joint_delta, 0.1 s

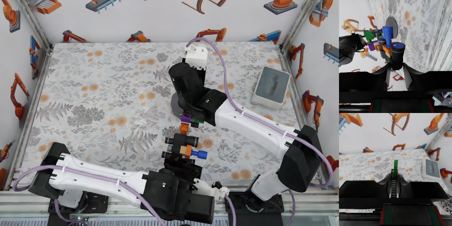R joints 50 86 72 -11 56 19, 369 -92 277, 96 -18 -23, -17 -98 5, 19. L joints -102 97 91 -71 -52 11, 70 -24 235, 73 -29 -62, -62 12 -78, 37. Camera -177 -3 948, 50 -1 -87, 0 -100 1

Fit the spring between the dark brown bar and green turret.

R487496479608528456481 L493497495502497503463
